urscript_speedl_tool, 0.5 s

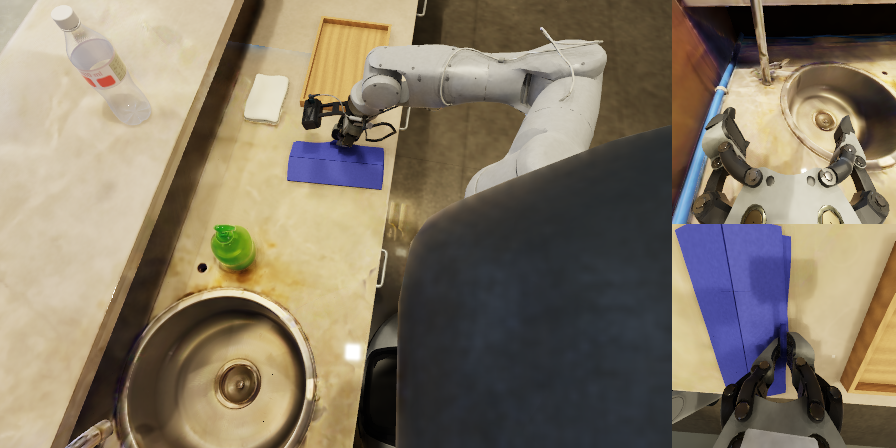R 12 819 564, -33 94 3, 9 0 100, 9. L -159 713 -216, -92 28 28, 28 -4 96, 121. Camera 844, 0 92 38, 100 0 0

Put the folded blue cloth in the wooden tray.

speedl(in_tool([0.068, -0.081, -0.185, 0.00, 0.01, 0.00]), a=5) # right
rq_move(255) # right
speedl(in_tool([0.000, 0.000, 0.000, 0.00, 0.00, 0.00]), a=5) # left
rq_move(0) # left
